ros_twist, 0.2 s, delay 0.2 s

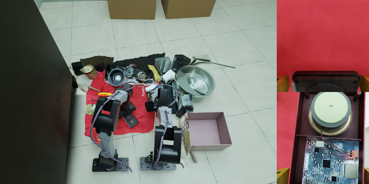R 339 -132 94, 57 15 -81, 26 -97 0, 70. L 313 52 14, -2 1 -100, 54 -84 -2, 73. Camera -152 -36 997, 54 0 -84, -2 -100 -2

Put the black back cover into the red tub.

right_twist: {linear: {x: 0.047, y: -0.085, z: 0.081}, angular: {x: -0.01, y: -0.01, z: -0.43}}
right_gripper: {position: 0.060}
left_twist: {linear: {x: 0.000, y: 0.000, z: 0.000}, angular: {x: 0.00, y: 0.00, z: 0.00}}
left_gripper: {position: 0.055}
